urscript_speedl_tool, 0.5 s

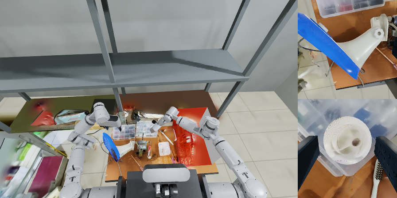R 39 1120 607, -27 93 27, 70 0 72, 56. L -272 937 500, 5 100 8, 99 -4 -14, 94. Camera 1224, -1 76 65, 100 1 0

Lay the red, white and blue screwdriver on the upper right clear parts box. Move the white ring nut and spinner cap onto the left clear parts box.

speedl(in_tool([-0.074, -0.124, -0.069, -0.05, 0.03, 0.67]), a=5) # right
rq_move(103) # right
speedl(in_tool([0.106, 0.197, 0.064, -0.06, 0.23, 0.34]), a=5) # left
rq_move(0) # left
